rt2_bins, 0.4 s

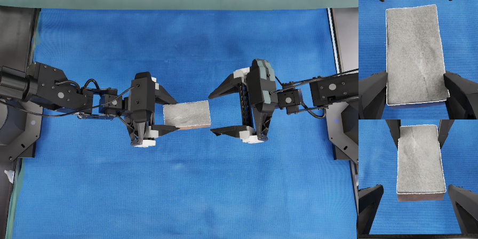R 4 -71 122, -5 83 -55, 100 6 0, 69. L 2 24 88, 1 -82 -57, -100 -1 0, 46. Camera -135 8 676, 21 0 -98, 1 -100 0

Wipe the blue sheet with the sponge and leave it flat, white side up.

0 128 143 115 125 128 132 0 128 128 128 128 128 128 139
